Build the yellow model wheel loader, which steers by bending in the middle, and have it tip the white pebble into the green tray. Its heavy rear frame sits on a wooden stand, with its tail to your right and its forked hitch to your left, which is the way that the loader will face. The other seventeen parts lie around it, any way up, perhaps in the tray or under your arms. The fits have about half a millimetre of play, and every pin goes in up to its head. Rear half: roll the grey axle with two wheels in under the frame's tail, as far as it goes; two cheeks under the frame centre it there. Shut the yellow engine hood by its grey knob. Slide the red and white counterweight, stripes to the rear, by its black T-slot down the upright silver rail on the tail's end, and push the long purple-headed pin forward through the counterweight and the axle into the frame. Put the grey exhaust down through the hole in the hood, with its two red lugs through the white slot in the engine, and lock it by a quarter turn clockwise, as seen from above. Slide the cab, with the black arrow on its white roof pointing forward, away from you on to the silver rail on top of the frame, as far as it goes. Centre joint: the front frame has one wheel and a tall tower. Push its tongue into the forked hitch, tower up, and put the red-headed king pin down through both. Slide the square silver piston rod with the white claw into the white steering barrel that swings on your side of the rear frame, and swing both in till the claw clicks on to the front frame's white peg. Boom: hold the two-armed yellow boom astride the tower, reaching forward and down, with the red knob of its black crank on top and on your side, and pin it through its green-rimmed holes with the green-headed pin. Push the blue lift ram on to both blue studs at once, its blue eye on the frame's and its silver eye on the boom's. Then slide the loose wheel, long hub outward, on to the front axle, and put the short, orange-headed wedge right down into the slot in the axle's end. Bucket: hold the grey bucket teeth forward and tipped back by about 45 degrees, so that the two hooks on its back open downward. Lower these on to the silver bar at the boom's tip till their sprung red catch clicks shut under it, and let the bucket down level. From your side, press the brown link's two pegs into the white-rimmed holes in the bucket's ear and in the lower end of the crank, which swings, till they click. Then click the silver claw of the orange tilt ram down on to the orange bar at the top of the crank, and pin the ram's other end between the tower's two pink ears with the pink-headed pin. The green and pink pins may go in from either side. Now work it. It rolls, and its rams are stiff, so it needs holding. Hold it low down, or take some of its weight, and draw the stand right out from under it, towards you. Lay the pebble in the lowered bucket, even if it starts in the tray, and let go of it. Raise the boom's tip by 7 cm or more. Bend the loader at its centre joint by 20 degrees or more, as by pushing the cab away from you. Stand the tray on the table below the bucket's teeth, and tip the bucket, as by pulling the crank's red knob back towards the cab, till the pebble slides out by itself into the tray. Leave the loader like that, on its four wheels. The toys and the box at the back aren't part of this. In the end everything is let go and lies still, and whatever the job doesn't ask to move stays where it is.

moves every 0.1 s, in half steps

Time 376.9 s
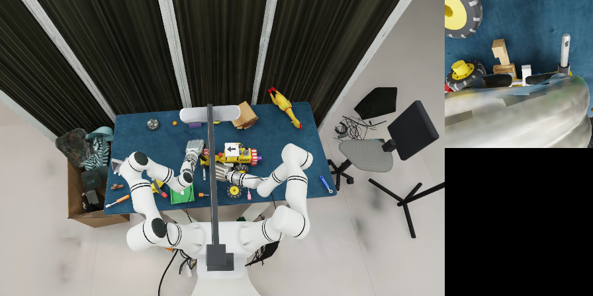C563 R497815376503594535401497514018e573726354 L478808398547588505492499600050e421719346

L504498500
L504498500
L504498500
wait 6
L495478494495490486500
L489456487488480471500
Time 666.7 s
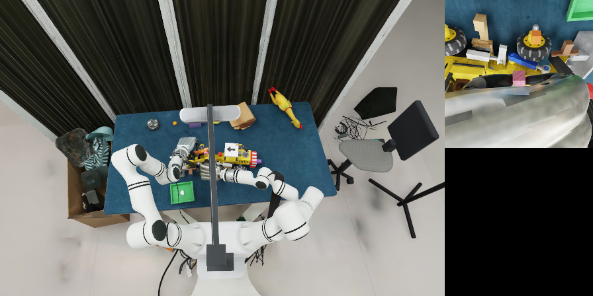C563 R485801375495587549400499491015e588768323 L468803398548588498496504600013e424700345

R487504509
R489506509502498498490
R489504509
R487504507
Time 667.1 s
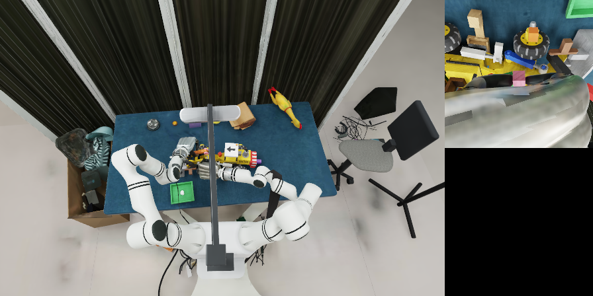C563 R483802377496586550400500491014e587767326 L468803398548588498496504600013e424700345

R490502505
R496500502
hold
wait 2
R498498504
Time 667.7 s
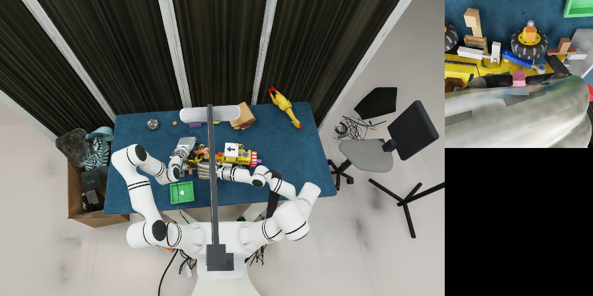C563 R482802378495586550400500490014e586767326 L468803398548588498496504600013e424700345

R498498504502500502490
R500496506
R500500504
R500500504
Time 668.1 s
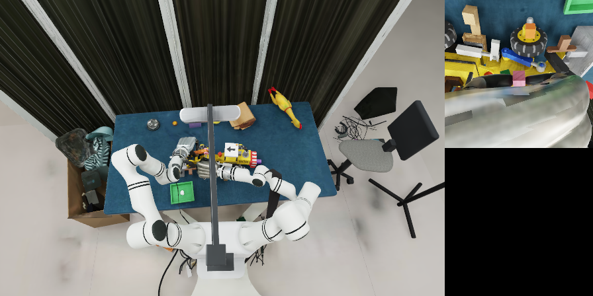C563 R481802378495586551400499490014e586766327 L468803398548588498496504600013e424700345

R498496504
R500498504
Re505490508
Re505492506
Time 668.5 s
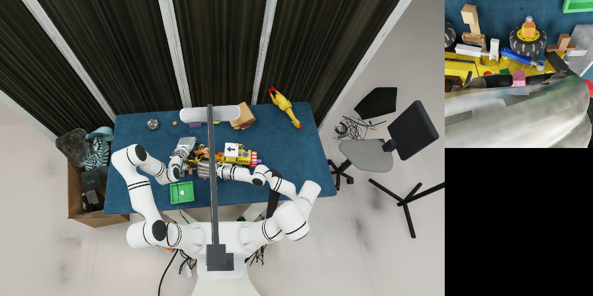C563 R481801379494586550400499491014e586766328 L468803398548588498496504600013e424700345

hold
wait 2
R500500502
R500500504
R500500504
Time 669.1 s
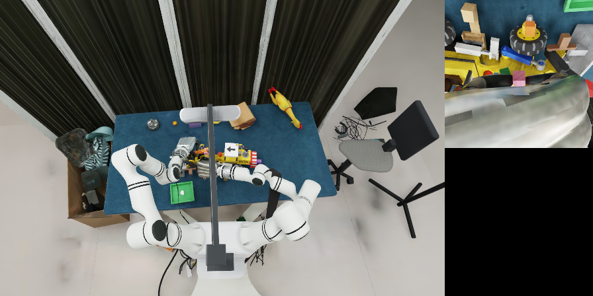C563 R481802379495586551400499490014e586765329 L468803398548588498496504600013e424700345

hold
hold
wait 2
R500500502
R500502504
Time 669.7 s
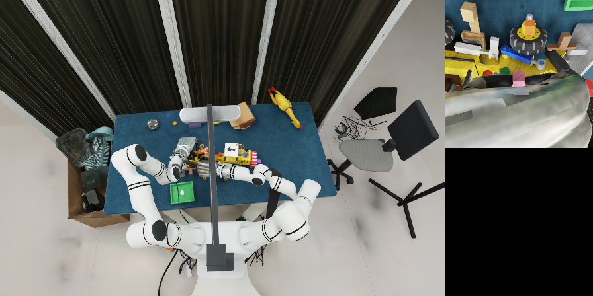C563 R481802380495586551400499491014e586765329 L468803398548588498496504600013e424700345

R500502504
R500502502
hold
hold
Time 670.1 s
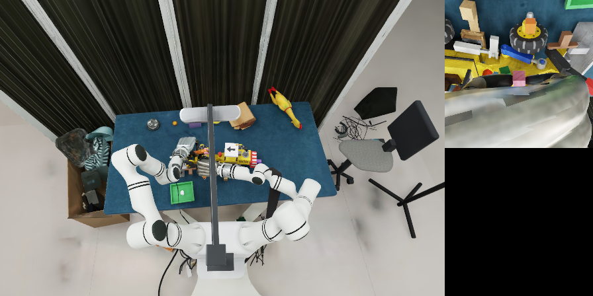C563 R481802380495586551400499491014e586764329 L468803398548588498496504600013e424700345

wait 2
R500500502
hold
R500498504
R500498504
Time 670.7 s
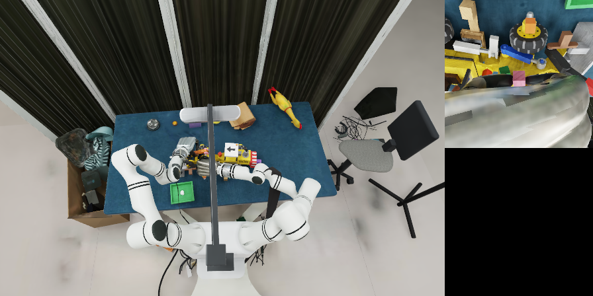C563 R481802381495586551400499490014e586764330 L468803398548588498496504600013e424700345

hold
hold
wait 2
R500500504
R500500504500502498490
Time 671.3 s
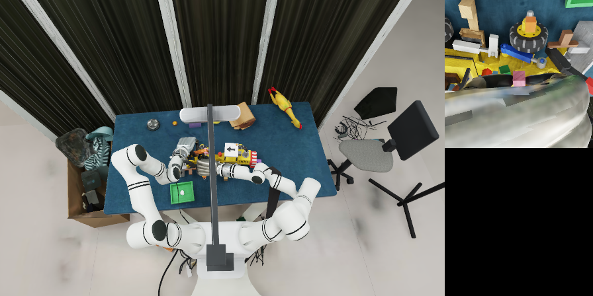C563 R481802381495586550400499491014e586764330 L468803398548588498496504600013e424700345

R502498504
R501498506
R501500506
R502500504
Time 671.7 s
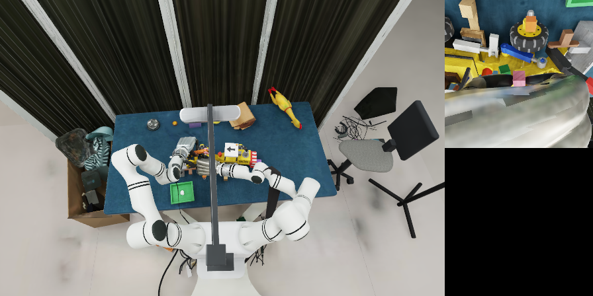C563 R481802382495586550400500491014e585764331 L468803398548588498496504600013e424700345

hold
R502500504
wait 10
R502500500
hold
hold
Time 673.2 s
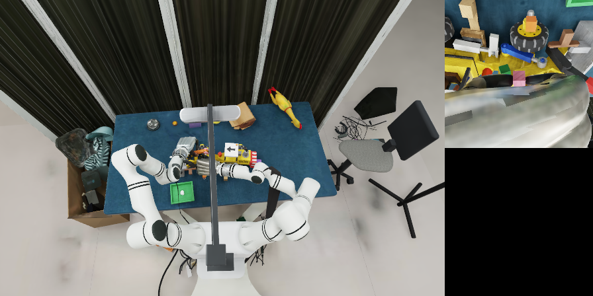C563 R481802382496586550400500491014e585764330 L468803398548588498496504600013e424700345

hold
hold
hold
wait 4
L502500500500500498492
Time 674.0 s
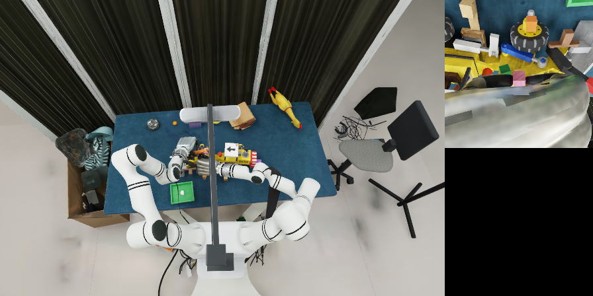C563 R481802382496586551400500491014e585764330 L468803398548588498496504600013e424700345

L504498500500500496492
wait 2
R500500500
hold
R500500498
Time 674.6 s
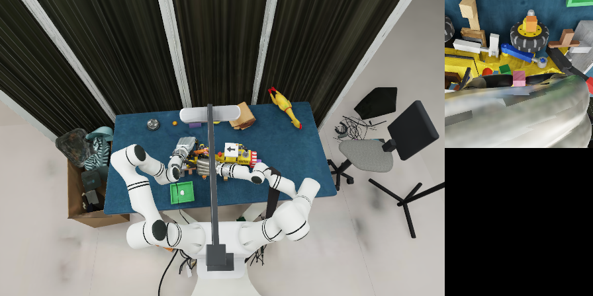C563 R481802382496586551400500491014e585764330 L468803398549587498496504600013e423700345

hold
hold
hold
hold
R500500500 L500500500500500498492
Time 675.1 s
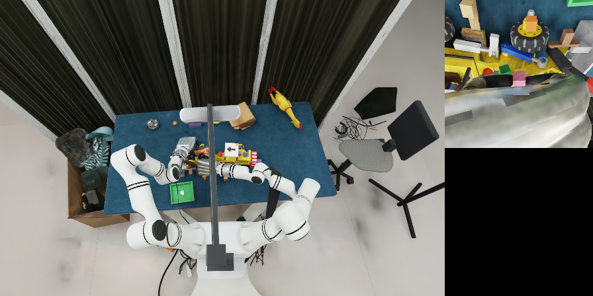C563 R481802382496586551400500491014e585764330 L469803398550587498496504600013e423700345

L502498500500500496492
R500500502
hold
hold
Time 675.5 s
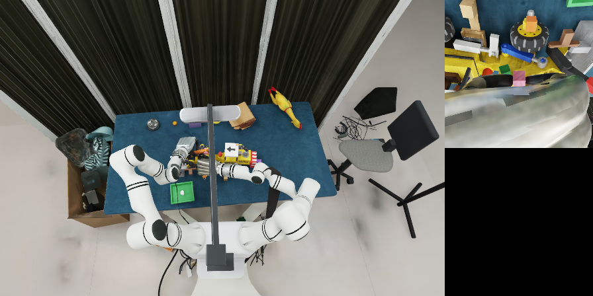C563 R481802382496586551400500491014e585764330 L469802398551586498496504600013e423700344

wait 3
R500498500
hold
L500504500500500506492
L500506500499500512492
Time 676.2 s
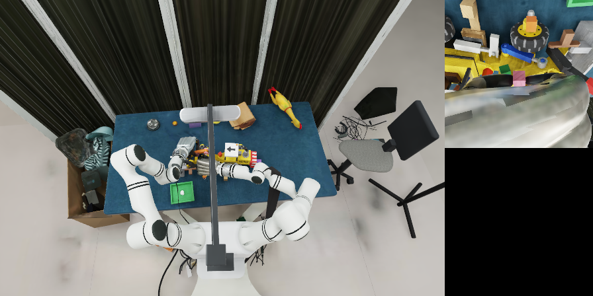C563 R481802382496586550400500491014e585764330 L469803398549587498496504600013e424700345

L500506500499500508492
hold
L496502500
L496502500
R500500502 L498502500
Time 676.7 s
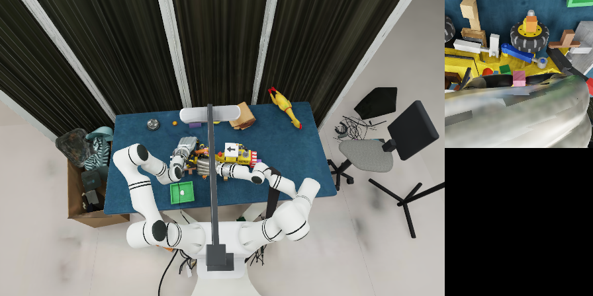C563 R481802382496586551400500491014e585764330 L469803398547588498496504600013e426700345

L498502500
L496502500
L496502500
R500500500 L498502500
hold
L496502500
L496502500
R500500498 L498502500
L498504500500500504492
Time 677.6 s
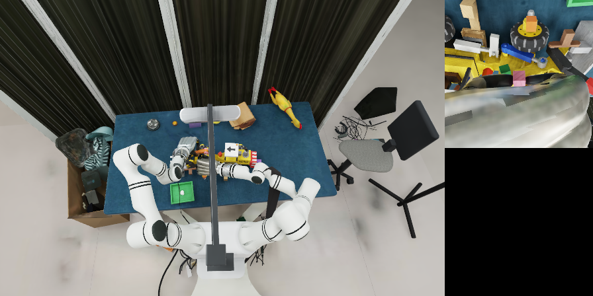C563 R481802382496586551400500491014e586764330 L469803398547588498496505600013e426700345

L498506500
L496504500
R498500500 L496502502
L496502502
L496502502
L496502502
L496502502
L496502500
R500500500
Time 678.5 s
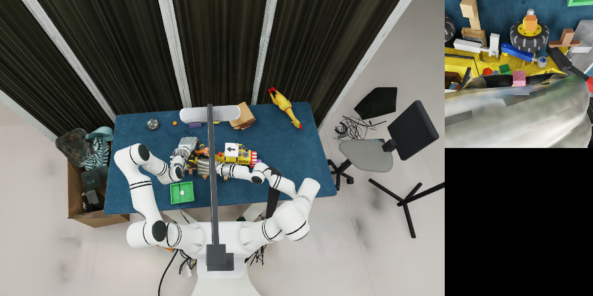C563 R481802382496586551400500491014e585764330 L470803398546589498496505600013e427700345

R500500502 L494500501
L488500501
L490500501
R500500502 L492500501
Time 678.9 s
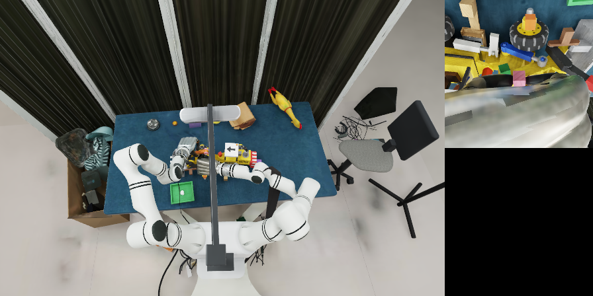C563 R481802382496586551400500491014e585764330 L469803398546589497497505600013e426700345

L492500503
L492500503
R500500502 L492498503
L492498503
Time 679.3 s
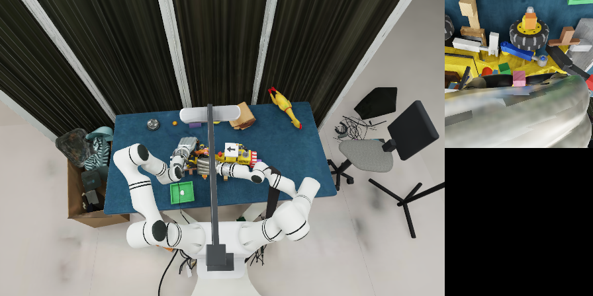C563 R481802383496586551400500491014e585764331 L469803398546589497497505600013e426700345

R500500502 L492500503
R500500502 L494500503
L494498503
R500500502 L492498503
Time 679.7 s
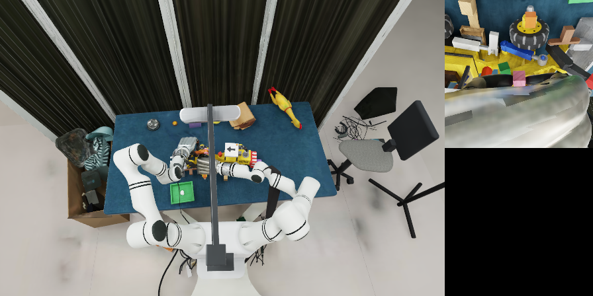C563 R481802383496586551400500491014e585763331 L469803398546589497497505600013e426699345

L492500503
R500500502 L494500503
L494498503
R500500502 L494498503
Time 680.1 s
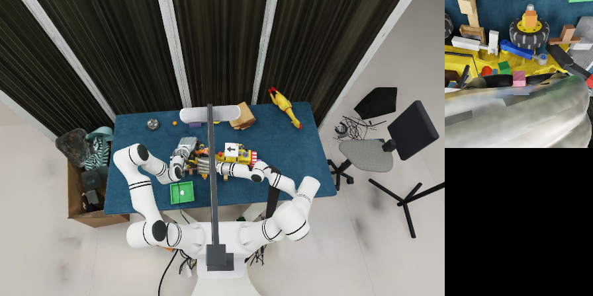C563 R481802383496586551400500491014e585763331 L469803398546589497497505600013e426699345

R500500502 L492500503
R500500502e501506492 L492500503
R500500502e501508490 L494498503
R500500502 L494498503
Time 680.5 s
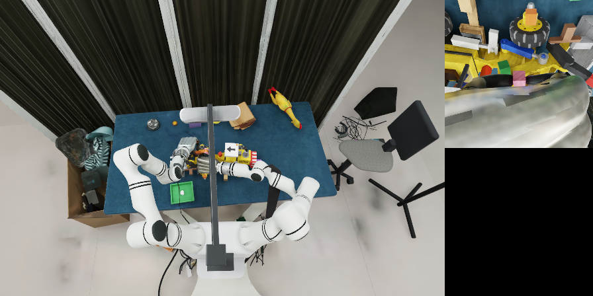C563 R481802384496586551400501491014e585764331 L469803398546589497497505600013e426699345

L492500503
R500500502 L492500503
L494498503
R500500502 L494498503
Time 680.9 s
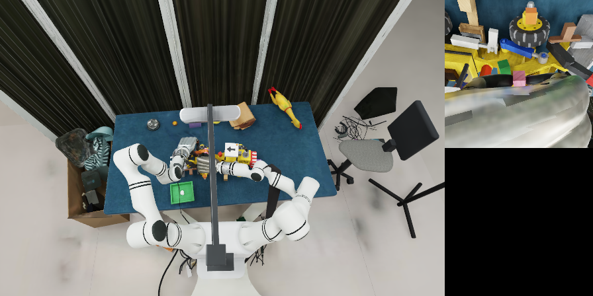C563 R481802384496586551400500491014e585764331 L469803398546589497497505600013e426699345

L492500503
R500500502 L492500503
L494498503
R500500502e507502493 L494498503
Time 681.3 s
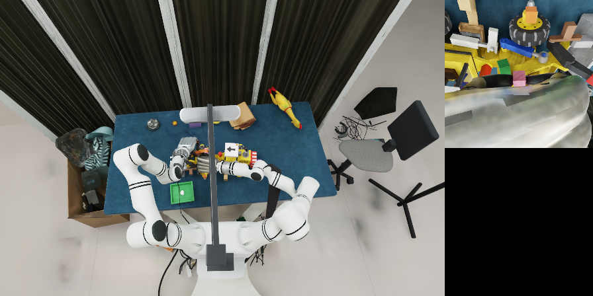C563 R481802385496586551400500491014e584764332 L469803398546589497497505600013e426699345

R500500502e507502493 L492500503
R500500502e509502493 L492500503
Re509500493 L494498503
R500500502e511500493 L494498503
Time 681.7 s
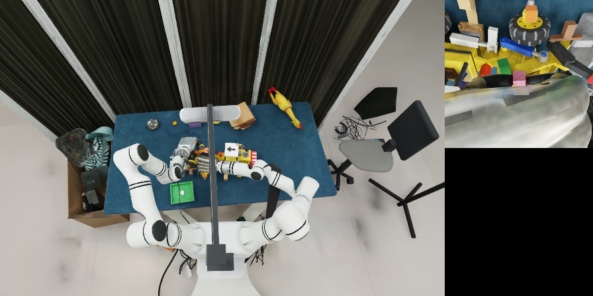C563 R481802385496586551400500491014e584764332 L469803398546589497497505600013e426699345

Re511500493 L492500503
Re511500493 L492500501
Re511500493 L494498503
Re511500493 L494498503
L490498503
R500502502 L488496505502496498492
R500502504 L490496505
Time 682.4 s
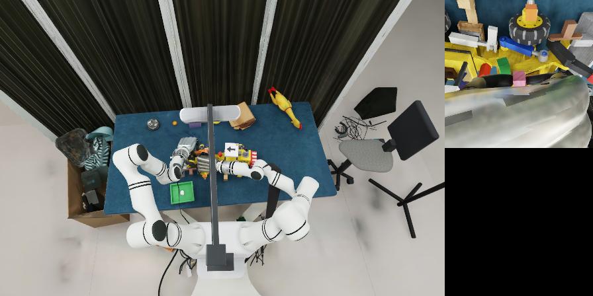C563 R481802385496586551400500491014e584764332 L469803398547588497496505600013e425700345

R500502506 L490496505
R501502506 L492496505
R502502504 L492496505
R502500502 L492496505
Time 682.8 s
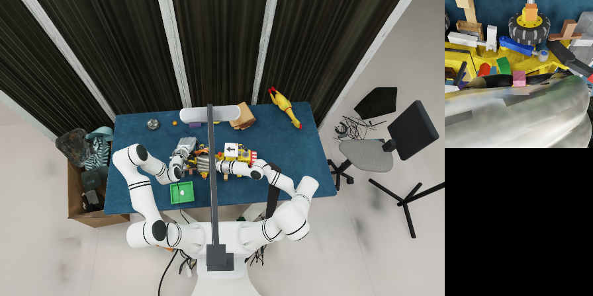C563 R480802386495586550400500491014e584764332 L469804398547588497496505600013e425700345

R504500502 L494496505
R504502502 L494496505
L492496505
L492496505
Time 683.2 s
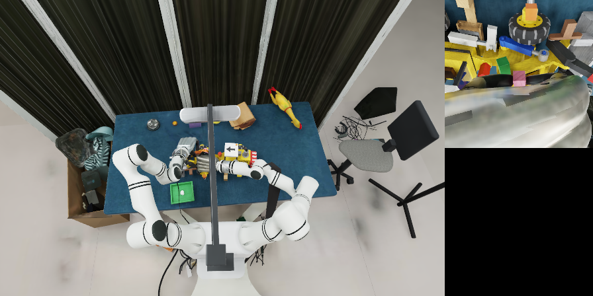C563 R481801386495586551400500491014e584764332 L469803398547588497496505600013e425700345

L492496505
L492496505
L492496505
L494496505
L496498506
L496500506
L496500506
L494500503
L494500503
L494500503
L494500503
L494500503
L496500504
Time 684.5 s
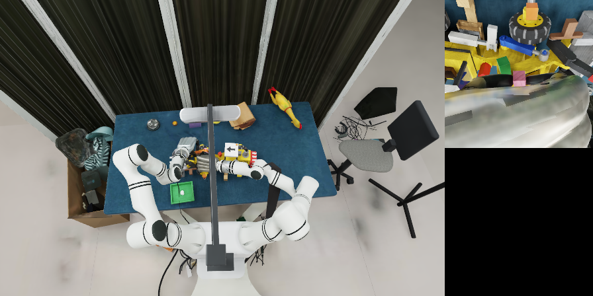C563 R481801386496586551400500491014e584763332 L469803398547588498496504600013e425700345

L496500504
L496500504
L496500504
L496500504
L496498502500498502514
L496498500500498500511
L496498500500500500506
hold
